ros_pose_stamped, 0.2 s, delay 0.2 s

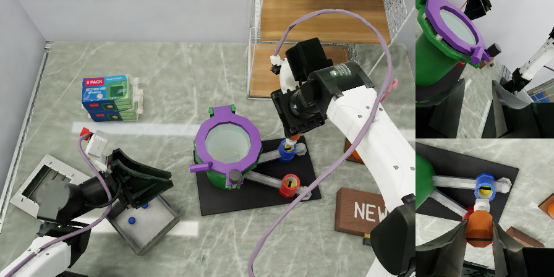R 372 -162 160, 30 13 -95, 41 -91 1, 30. L 229 115 206, 46 -88 9, -65 -27 71, 34. Camera 6 -4 869, 43 5 -90, 5 -100 -3
right_pose: {position: {x: 0.3718, y: -0.1620, z: 0.1604}, orientation: {x: -0.964, y: -0.207, z: -0.162, w: 0.031}}
right_gripper: {position: 0.0301}
left_pose: {position: {x: 0.2291, y: 0.1148, z: 0.2063}, orientation: {x: 0.666, y: -0.098, z: 0.436, w: 0.597}}
left_gripper: {position: 0.0345}

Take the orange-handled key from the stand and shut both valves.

right_pose: {position: {x: 0.3742, y: -0.1636, z: 0.1562}, orientation: {x: -0.970, y: -0.163, z: -0.178, w: 0.029}}
right_gripper: {position: 0.0000}
left_pose: {position: {x: 0.2289, y: 0.1148, z: 0.2062}, orientation: {x: 0.666, y: -0.098, z: 0.436, w: 0.597}}
left_gripper: {position: 0.0338}
